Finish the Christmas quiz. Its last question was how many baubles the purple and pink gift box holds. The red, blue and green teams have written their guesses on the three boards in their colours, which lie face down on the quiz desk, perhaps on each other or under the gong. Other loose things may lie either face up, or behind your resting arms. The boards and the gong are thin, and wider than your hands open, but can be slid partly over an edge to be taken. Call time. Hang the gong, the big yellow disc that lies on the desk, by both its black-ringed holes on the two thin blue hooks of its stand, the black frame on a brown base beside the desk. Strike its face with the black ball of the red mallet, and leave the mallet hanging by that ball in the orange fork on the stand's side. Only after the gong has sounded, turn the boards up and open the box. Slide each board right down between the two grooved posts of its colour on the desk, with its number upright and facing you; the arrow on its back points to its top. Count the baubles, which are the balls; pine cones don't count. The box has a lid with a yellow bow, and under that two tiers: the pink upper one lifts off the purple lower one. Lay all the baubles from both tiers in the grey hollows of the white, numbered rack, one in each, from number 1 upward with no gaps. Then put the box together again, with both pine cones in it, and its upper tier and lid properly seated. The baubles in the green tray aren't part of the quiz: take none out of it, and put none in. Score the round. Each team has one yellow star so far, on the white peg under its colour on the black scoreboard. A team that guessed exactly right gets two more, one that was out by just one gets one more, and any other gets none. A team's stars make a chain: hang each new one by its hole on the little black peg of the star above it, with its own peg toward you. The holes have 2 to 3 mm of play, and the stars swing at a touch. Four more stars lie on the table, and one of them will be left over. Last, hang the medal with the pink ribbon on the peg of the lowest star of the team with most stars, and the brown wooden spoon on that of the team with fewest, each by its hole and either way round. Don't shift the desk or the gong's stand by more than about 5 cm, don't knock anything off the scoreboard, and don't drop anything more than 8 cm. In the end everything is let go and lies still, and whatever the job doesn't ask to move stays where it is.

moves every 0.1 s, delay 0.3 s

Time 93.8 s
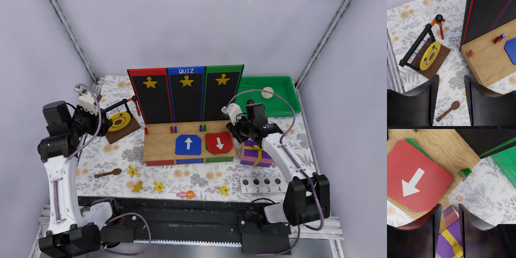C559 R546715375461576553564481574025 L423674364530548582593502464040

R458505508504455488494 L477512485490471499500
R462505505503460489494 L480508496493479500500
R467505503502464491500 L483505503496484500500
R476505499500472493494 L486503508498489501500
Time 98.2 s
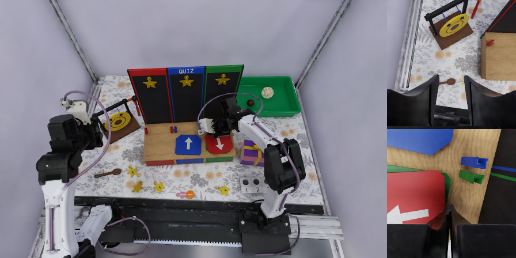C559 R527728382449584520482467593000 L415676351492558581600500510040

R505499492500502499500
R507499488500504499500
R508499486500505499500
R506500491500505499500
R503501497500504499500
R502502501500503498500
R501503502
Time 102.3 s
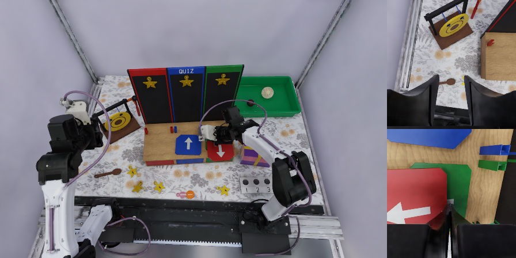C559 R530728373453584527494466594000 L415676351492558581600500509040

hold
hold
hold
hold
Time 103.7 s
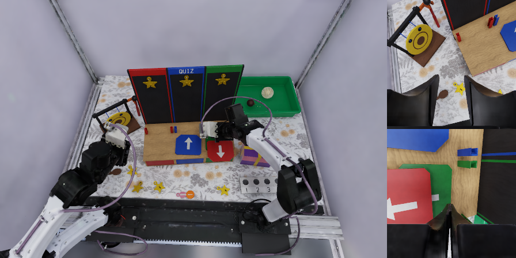C559 R530715376448575540499452588000 L443688346523540589589527465040

R546468486500539519500 L548507508530517518500
R547466485500542520500 L552508507529519518500
R547467484498543521500 L556510505529521519500
R549472482496544521500 L559510502529524518500
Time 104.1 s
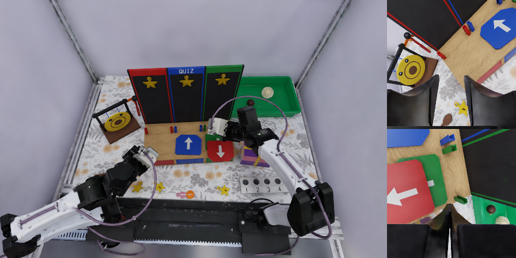C559 R538707371450568554523451584000 L458696345538526589572552454040

R551477479494544521500 L562508499528527517500
R552480477493544521500 L565505497528530515500
R552481476492544521500 L567501495528532514500
R552478476492544521500 L568502493528533513500
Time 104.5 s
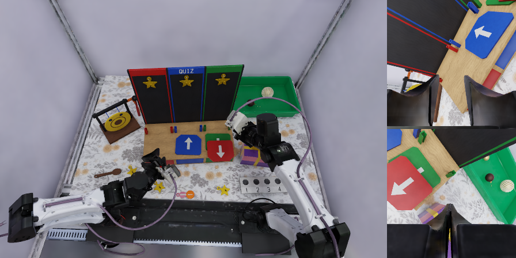C559 R551694364462557573562457566000 L474706345553518583545577455040

R552472476494544521500 L567500491527534512500
R552467476496544520500 L568500490527535512500
R546470478497539518500 L563493491525532509500
R541475480497535516500 L558488494524528507500
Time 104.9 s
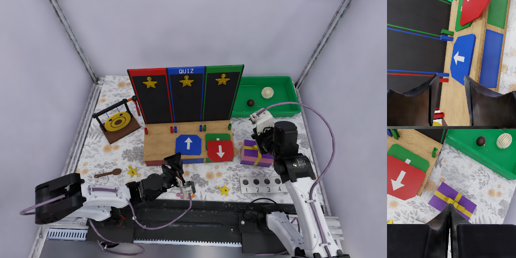C559 R566688355483556581590476536000 L493716344572519567510592463040

R530482486497527513500 L543487494519522504500
R523487491497521510500 L531491495515517504500
R514491497499513506500 L517492496510511501500
R510492502500508503500 L509493498506506500500
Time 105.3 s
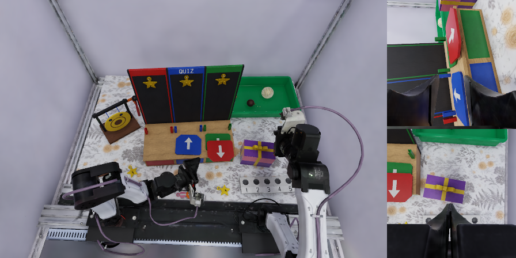C559 R580678345506557582600495497000 L513721341587520544486598485040

R507492504502504501500 L504494499503503499500
R506491507502503500500 L502494501502501498500
R506489508503503499500 L501494502
R505489509504502499500 L501495502
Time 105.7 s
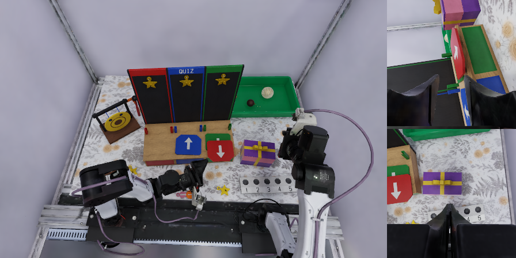C559 R582678342509560580599500488000 L517721339591519538482598493040

R504490508504502499500 L501495502
R504494507503501499500 L500496502
R504495506503501499500 L500498501
R503495505503501499500
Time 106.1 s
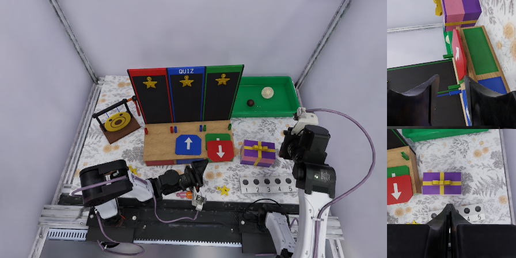C559 R582677342510560580599501487000 L517720339591518537483598494040

R502496504
R500497502
hold
hold
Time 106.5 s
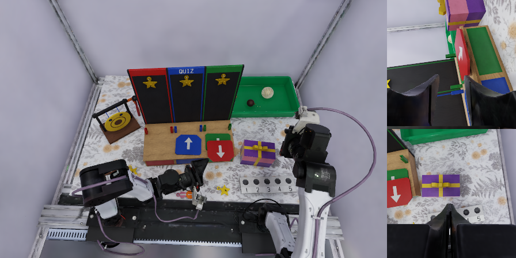C559 R583676344511558580599501485000 L517719340591517538484599495040

hold
hold
L501511503500500499500
L502521506500500497500
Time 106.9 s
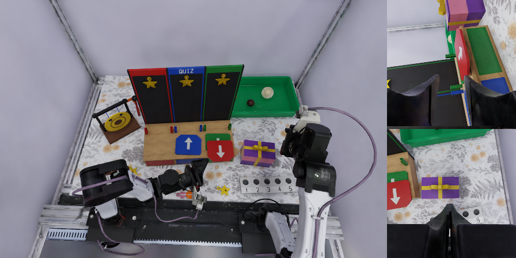C559 R583675344512557581599500485000 L517719340591517538484599495040

L506524509500500497500
L511517511500500496500
L518498512502500493500
L524487513503501492500
L523490513501501494500
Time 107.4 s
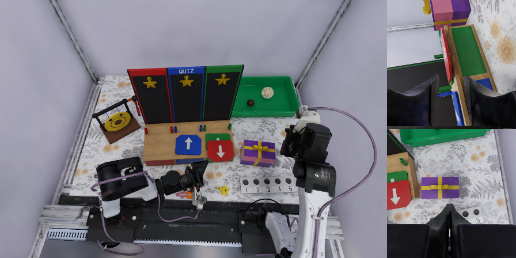C559 R583675344512557581599500485000 L517729341590521538481598493040

L521497513
L519502511
L518506510
L511508505
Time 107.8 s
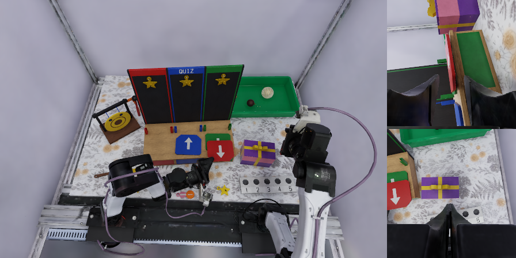C559 R583675344512557581599500485000 L525727345591513538488599495040

L505508503498500503500
L500508500498500503500
L499508500498500503500
L499507500498500502500
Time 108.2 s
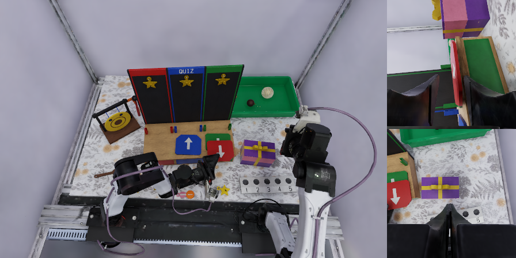C559 R583675344512557581599500485000 L530726348592511538490599496040

L499507500498500502500
L500507500
L500506500
L500504500
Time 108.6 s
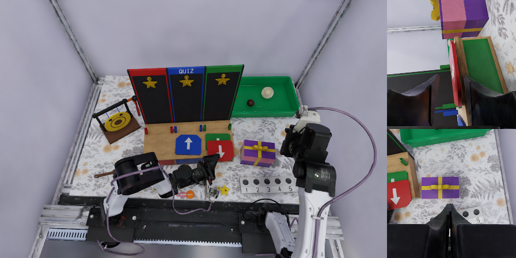C559 R583675344512557581599500485000 L530727348592511538489599496040

hold
hold
hold
hold
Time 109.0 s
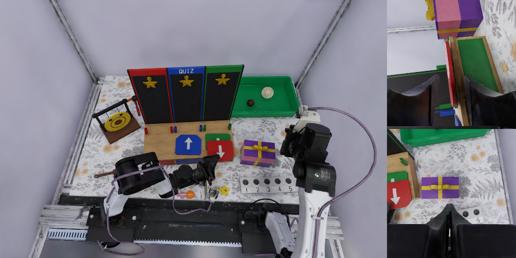C559 R583675344512557581599500485000 L530728348592514538487599495040

hold
hold
hold
hold
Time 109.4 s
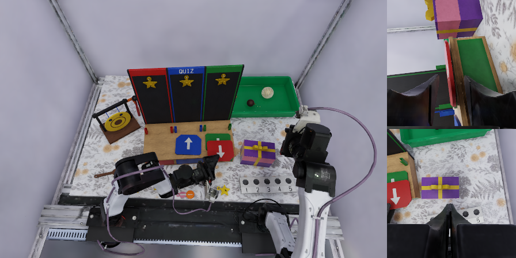C559 R583675344512557581599500485000 L530729348592514538487599494040

hold
L500494500500500500490
L500490500500500500490
L500486500500500500482
L501481500501500500489
L501479500501500498472
L501481500502500498479
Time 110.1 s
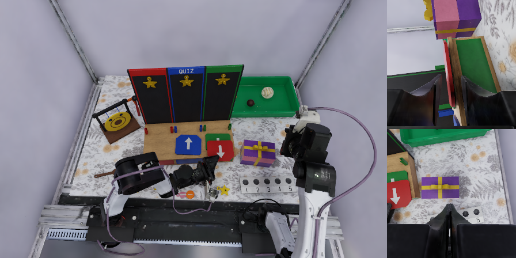C559 R583676344512557581599500485000 L530729348591515538486599494030

L501486500501500498488
L499496499
L499496499
L499496499
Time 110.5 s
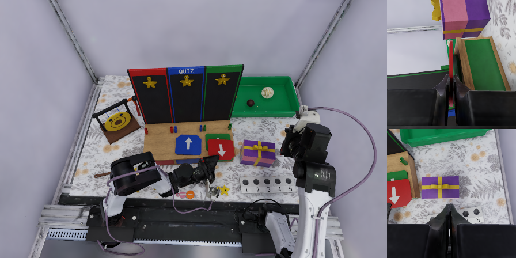C559 R583676344512557581599500485000 L531725349592514538488599495005

L499485499
L499475499
L496462500499500499496
L494453502498499498496
